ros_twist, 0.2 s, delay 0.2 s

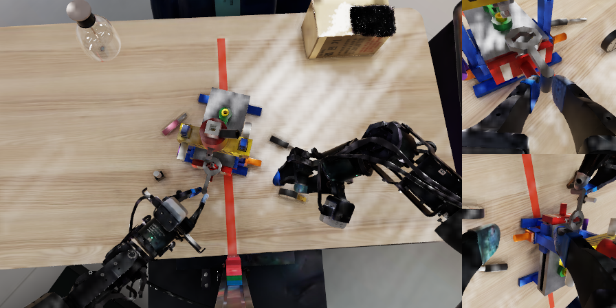R 225 -113 145, -15 64 -75, 17 77 62, 50. L 224 50 80, 64 -70 -32, -74 -68 0, 12. Camera 154 1 750, 22 -2 -98, -5 -100 1

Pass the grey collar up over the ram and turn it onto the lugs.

right_twist: {linear: {x: 0.000, y: 0.000, z: 0.000}, angular: {x: 0.00, y: 0.00, z: 0.00}}
right_gripper: {position: 0.050}
left_twist: {linear: {x: -0.001, y: -0.001, z: 0.000}, angular: {x: 0.00, y: 0.00, z: 0.00}}
left_gripper: {position: 0.000}
